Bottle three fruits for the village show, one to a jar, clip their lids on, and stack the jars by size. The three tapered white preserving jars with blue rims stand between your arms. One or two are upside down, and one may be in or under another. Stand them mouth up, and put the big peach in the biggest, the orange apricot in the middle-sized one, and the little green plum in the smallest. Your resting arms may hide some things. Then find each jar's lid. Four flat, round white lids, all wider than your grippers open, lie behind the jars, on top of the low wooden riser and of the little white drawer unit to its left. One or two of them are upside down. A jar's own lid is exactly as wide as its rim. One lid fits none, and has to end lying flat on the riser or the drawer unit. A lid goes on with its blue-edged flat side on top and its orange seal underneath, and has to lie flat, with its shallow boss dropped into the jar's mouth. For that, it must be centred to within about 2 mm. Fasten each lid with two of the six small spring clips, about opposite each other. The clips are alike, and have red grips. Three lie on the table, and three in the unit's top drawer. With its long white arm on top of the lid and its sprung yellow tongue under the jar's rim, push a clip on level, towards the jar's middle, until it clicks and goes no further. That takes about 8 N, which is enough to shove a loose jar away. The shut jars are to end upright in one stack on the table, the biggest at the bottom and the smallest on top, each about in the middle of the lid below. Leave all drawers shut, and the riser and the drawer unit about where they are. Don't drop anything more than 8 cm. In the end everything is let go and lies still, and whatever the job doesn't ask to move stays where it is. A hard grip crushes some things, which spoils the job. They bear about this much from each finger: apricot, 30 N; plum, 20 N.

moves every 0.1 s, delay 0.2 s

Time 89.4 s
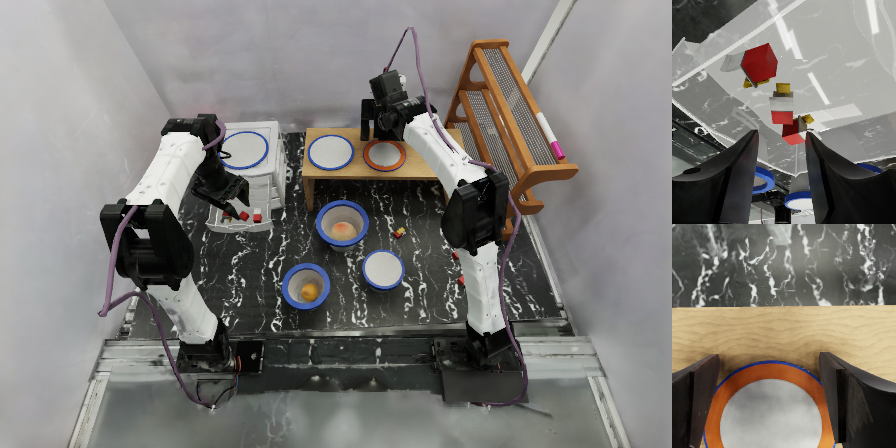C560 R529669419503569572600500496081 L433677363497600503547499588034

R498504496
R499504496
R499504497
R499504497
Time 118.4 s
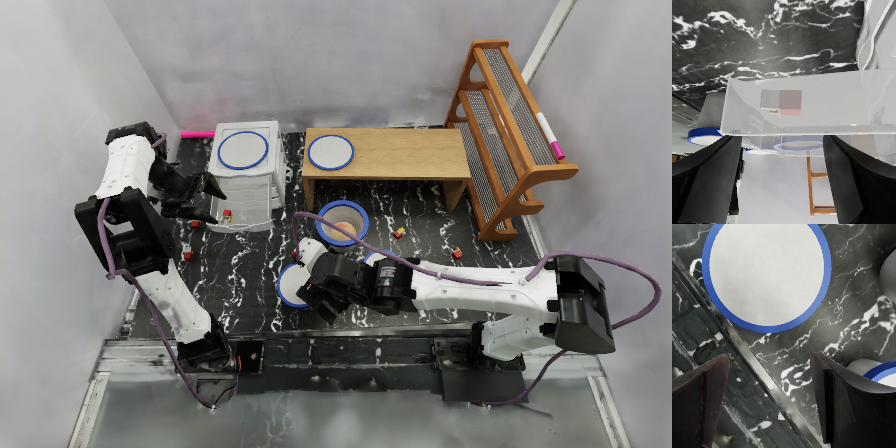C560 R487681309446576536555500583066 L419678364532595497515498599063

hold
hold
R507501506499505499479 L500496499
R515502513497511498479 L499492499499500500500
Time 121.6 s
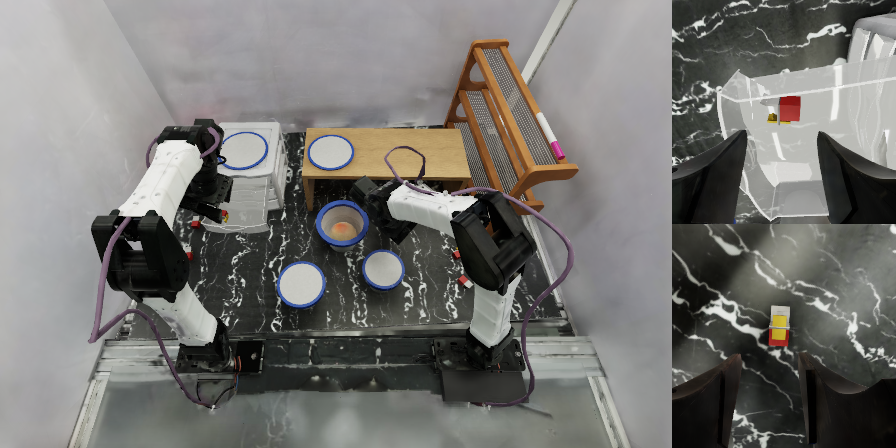C560 R537704362545579540564502424046 L420677363467594507515498599054

hold
hold
hold
R502501500499502500500 L498502501500501500510
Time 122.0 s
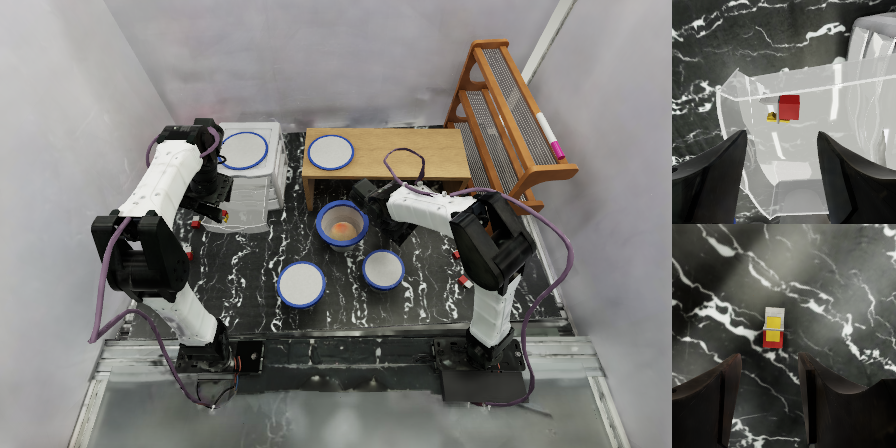C560 R538704362546579541564502424046 L420676363467594507515498599054

R503502500499504500500 L496503502500503500510
R505505502499506500500 L492506504501504501507
R506508504499507500500 L490509506501505501500
R505510508500506501500 L489513506501504501500
R503510512501504502500 L488518505501503501500
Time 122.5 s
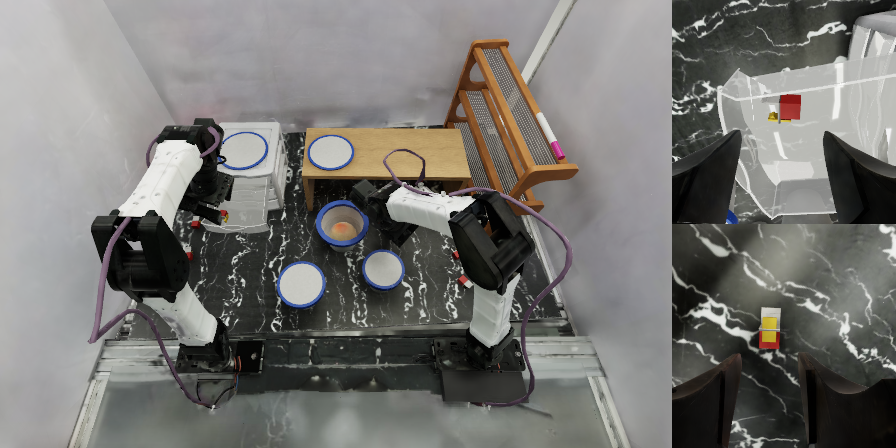C560 R538705361547579540563501422046 L420676363467594507516498599063

R504510512502503502500 L489521501
R505511512502503502500 L491523500499502500500
R504510509 L492518500
R505510506 L493514500
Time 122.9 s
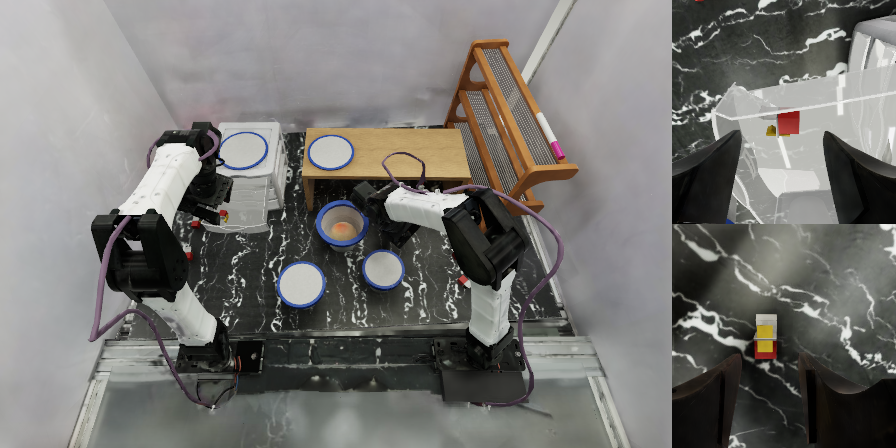C560 R540709362549579537560500420046 L418680364467594508519499598063

R505508504 L494511500
R504506503 L495509499
R504504504 L495507499
R504504503 L495506498
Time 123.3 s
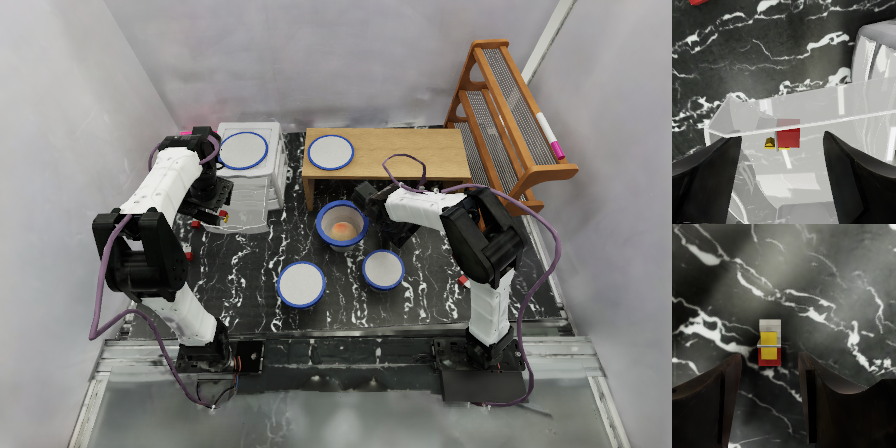C560 R540710363549579537560501420046 L417683364467594508519498598063

R504504503 L495506498
R504504503 L495506498
R504503503499501500460 L496505498499500500460
R503503502499500500460 L497502499499500501460
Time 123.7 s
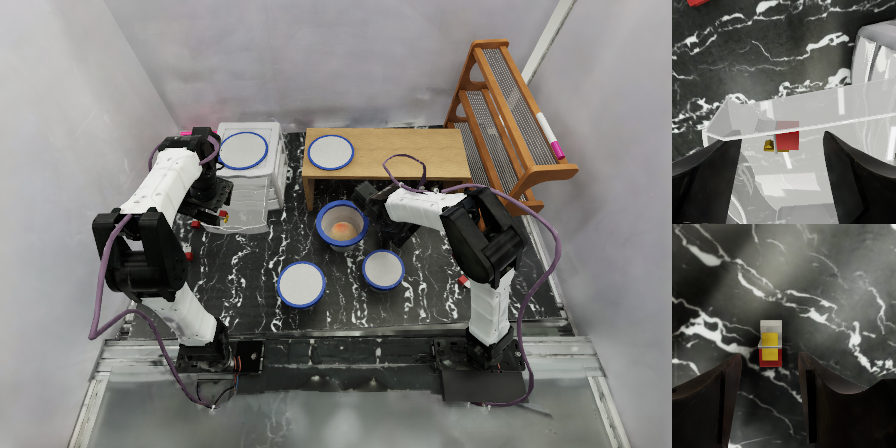C560 R540710363549579538559502420046 L417683364467594508519498598063

R501501500499500500466 L498500500500500501460
R499500500499499500483 L499500501500500501467
R499500499499499500483 L500500501500500501467
R499500499499499500483 L500500501500500501467
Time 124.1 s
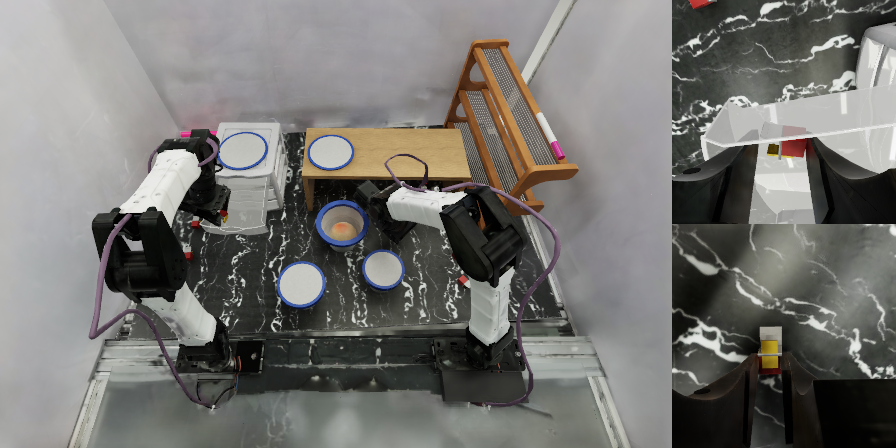C560 R541711364549579537558501419017 L416684363467594507519499598034

hold
hold
hold
hold
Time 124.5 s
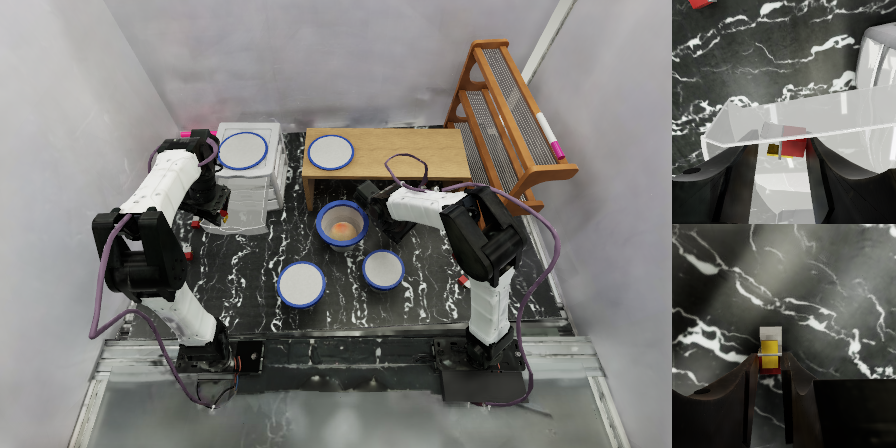C560 R541711364549579537559501419017 L416684363467594507519499598034

L499499501
hold
R500493497499500500490 L499493497499500501490
R502487495498500499490 L500487494498500501490
R505475492497501498490 L499475492497500501490
R507463490496501498490 L500465490496500500490
R513452489500506501490 L501457487497501500490
R520445486504510503490 L502456482497503499490
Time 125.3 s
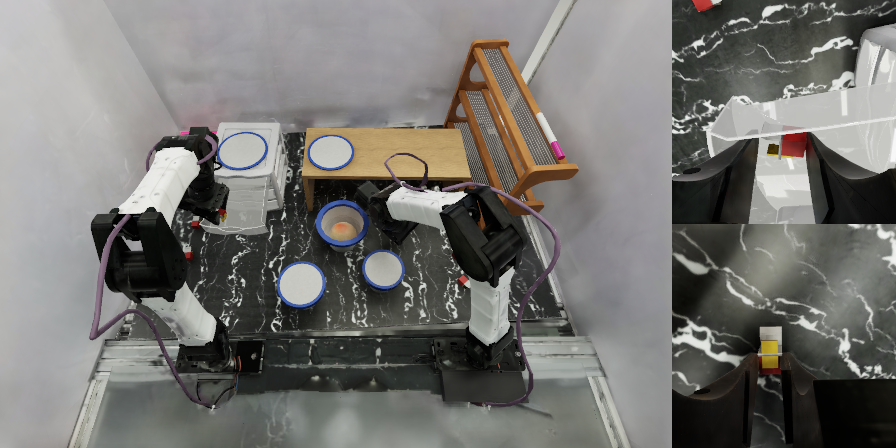C560 R543710362552579534559496419017 L416681364466594507519499598034

R535450475506516504490 L504459466497508499490
R546461465506520504490 L506459452499512499490
R557478452502522502490 L510466435500517499490
R562490445500523501490 L512477424499520499490
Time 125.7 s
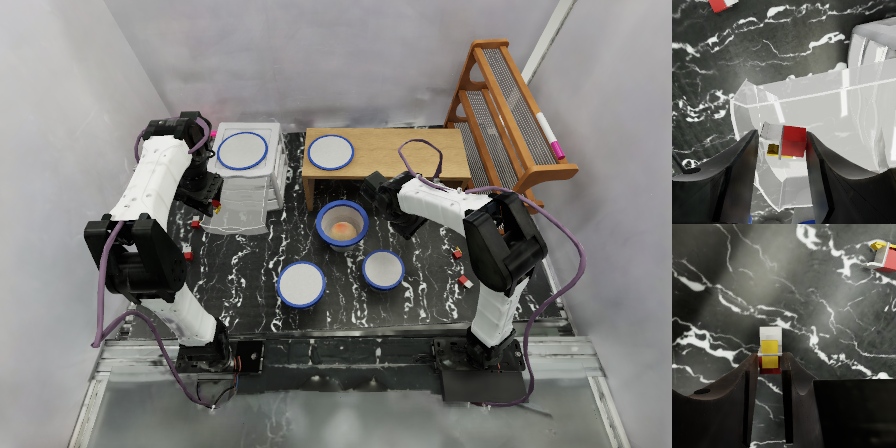C560 R548698359553579532553499415017 L416670361466594509522499598034

R561494444500522501490 L512502430498519499490
R559495445500522502490 L511520445499517499490
R557494447501522502490 L510545469501513498490
R556495448502522502490 L510559491505510497490
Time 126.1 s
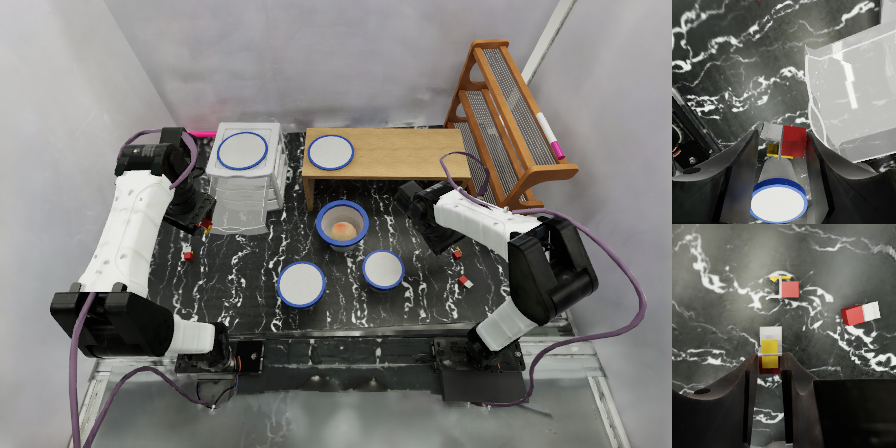C560 R568695343559578520534498406017 L417663340466592517537496593034

R553503456502520502490 L509567502507507497490
R551510465502518502490 L509569506508506496490
R548521484504512501490 L510568503507506496490
R546529502506507500490 L509567499506505496490
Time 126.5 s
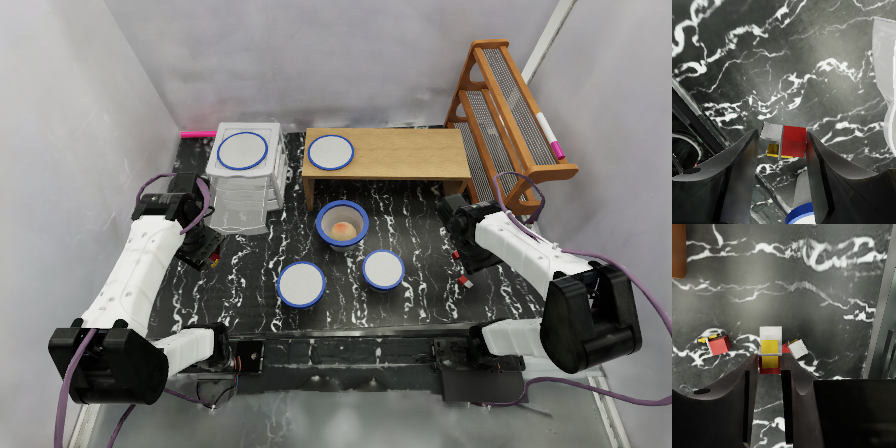C560 R584694330561578509514501401017 L418679330467593517544500590034

R536531507506503500490 L509557498505505496490
R528528509505501500490 L508549499503504496490
R514523508504499500490 L508533503503503496490
R506520506502498500490 L508525505502502496490
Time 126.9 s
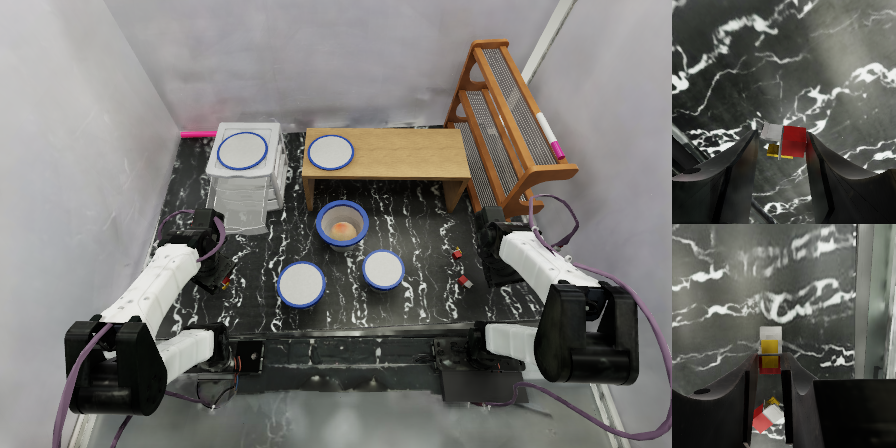C560 R600704322561579498496500400017 L419703324467593516547501588034

R501514506502498500490 L507516504501502496490
R500509505 L507512502501502496490
R500505505 L507507501501502496490
R499502504 L507506500500502496490
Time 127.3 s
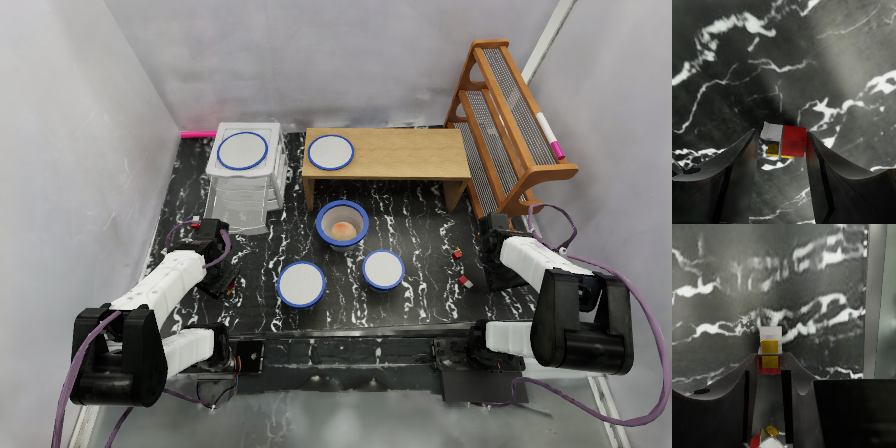C560 R603710322561579497497498400018 L419710324467593517548501588034

R499501503 L507505499499502496490
R499501502 L507504499499502496490
R499501502 L507504498499502496490
L507504498499502496490
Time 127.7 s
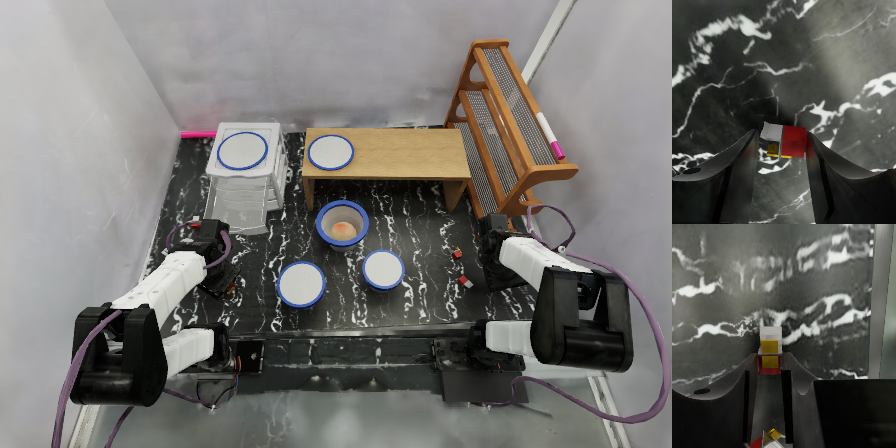C560 R603710322561579498498499400018 L419711325467593518548500588034

L506504498499501497490
L504503498
L502502499
hold
